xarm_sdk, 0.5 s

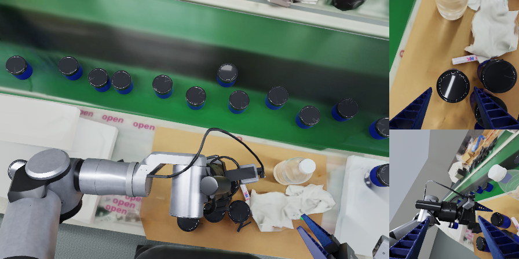R 174 -233 285, 75 66 -4, 27 -35 -90, 87. L 256 -87 68, 10 -38 -92, -96 -27 1, 73. Camera 192 -9 1023, 21 2 -98, 9 -100 0
right.set_servo_cartesian([174.4, -233.4, 284.6, -92.5, -26.1, -47.3])
right.set_gripper_position(711)
left.set_servo_cartesian([255.9, -87.2, 68.0, 179.5, -23.1, -74.3])
left.set_gripper_position(597)

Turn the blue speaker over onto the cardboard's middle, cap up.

right.set_servo_cartesian([174.5, -233.4, 284.7, -92.6, -26.1, -47.3])
right.set_gripper_position(719)
left.set_servo_cartesian([282.3, -29.7, 143.6, 179.8, -23.4, -74.4])
left.set_gripper_position(609)
